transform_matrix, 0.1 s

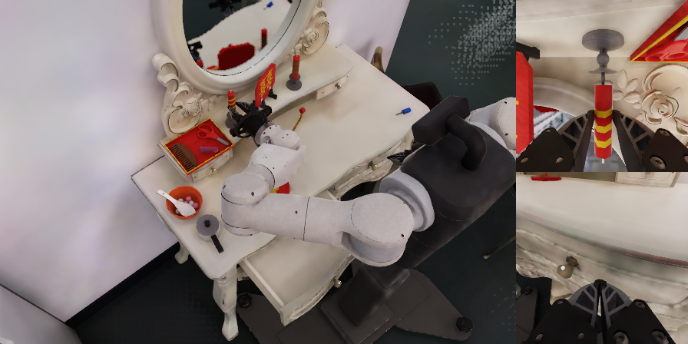R 229 -280 73, 79 29 -54, 34 -94 0, 0. L 604 117 321, 98 0 -17, 0 100 0, 23. Camera -124 614 1357, 41 -33 -85, -63 -77 0
right matrix: 0.504 0.343 0.793 0.229 0.184 -0.939 0.289 -0.280 0.844 0.000 -0.537 0.073; gripper: 0.000
left matrix: -0.173 -0.004 0.985 0.604 -0.005 1.000 0.003 0.117 -0.985 -0.004 -0.173 0.321; gripper: 0.023

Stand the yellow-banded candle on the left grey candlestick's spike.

right matrix: 0.503 0.342 0.794 0.229 0.184 -0.940 0.288 -0.281 0.844 0.001 -0.536 0.073
left matrix: -0.174 -0.001 0.985 0.603 -0.002 1.000 0.001 0.116 -0.985 -0.002 -0.174 0.315; gripper: 0.000
